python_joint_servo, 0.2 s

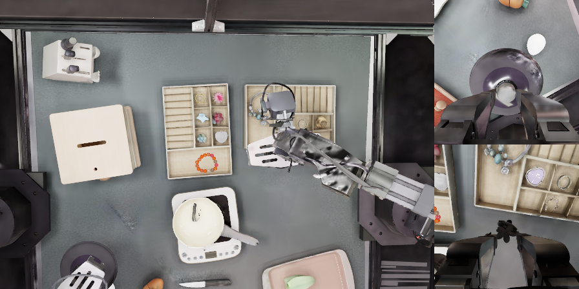R joints -26 8 20 6 66 53, 128 -149 88, -13 -2 -99, 15 -99 0, 22. L joints -27 -19 40 0 68 6, -108 255 147, 0 1 -100, -82 57 1, 25. Camera 211 39 868, -7 -7 -99, -1 -100 7
right.servo_j([-0.453, 0.143, 0.355, 0.101, 1.149, 0.930])
right.gripper.move(0.022)
left.servo_j([-0.471, -0.326, 0.705, -0.002, 1.184, 0.098])
left.gripper.move(0.025)

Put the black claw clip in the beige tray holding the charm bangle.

right.servo_j([-0.556, 0.138, 0.428, 0.112, 1.106, 0.931])
right.gripper.move(0.000)
left.gripper.move(0.000)
